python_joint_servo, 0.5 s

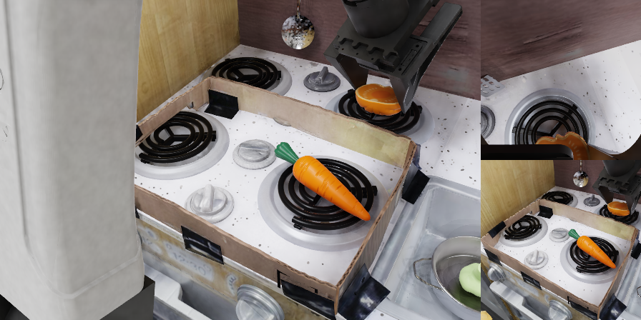R joints -2 110 77 -26 12 12, 435 -40 49, 50 -23 -84, -32 -95 7, 61. Camera -20 -160 340, 61 45 -65, 55 -83 -7
arm.servo_j([-0.029, 1.925, 1.345, -0.454, 0.218, 0.213])
arm.gripper.move(0.061)

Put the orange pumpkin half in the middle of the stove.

arm.servo_j([-0.029, 1.873, 1.411, -0.487, 0.216, 0.207])
arm.gripper.move(0.021)
